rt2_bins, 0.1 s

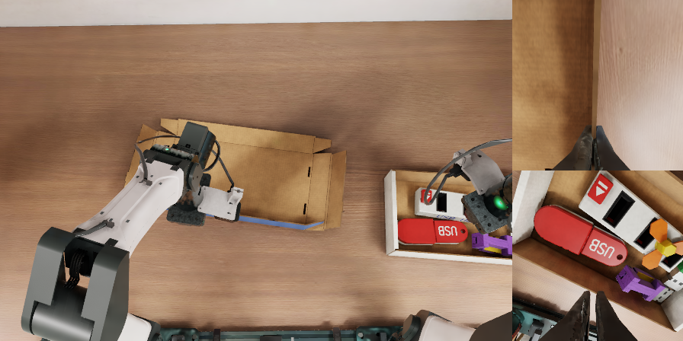R 220 -351 150, 2 3 -100, 41 -91 -2, 6. L 264 165 44, -1 0 -100, -99 16 1, 3. Camera 33 30 886, 35 1 -94, -1 -100 -1

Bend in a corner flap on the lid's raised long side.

0 128 141 128 128 127 137 255 118 133 128 128 128 127 255
